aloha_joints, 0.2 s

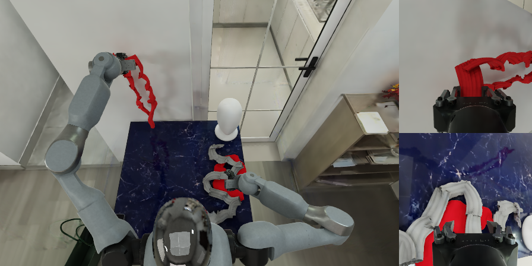R joints -26 15 -35 130 1 -41 -38, 384 -201 124, 43 25 -87, 89 0 45, 69. L joints 120 59 -93 -51 -23 21 52, 815 275 622, 82 0 -57, -57 -4 -82, 40. Camera -85 -33 1344, 55 -3 -84, -5 -100 0
[2.099, 1.035, -1.627, -0.896, -0.409, 0.364, 0.904, 0.40, -0.462, 0.267, -0.608, 2.269, 0.024, -0.718, -0.657, 0.68]

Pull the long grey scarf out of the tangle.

[2.099, 1.035, -1.627, -0.896, -0.409, 0.364, 0.904, 0.00, -0.459, 0.444, -0.570, 2.217, -0.239, -0.726, -0.912, 0.67]
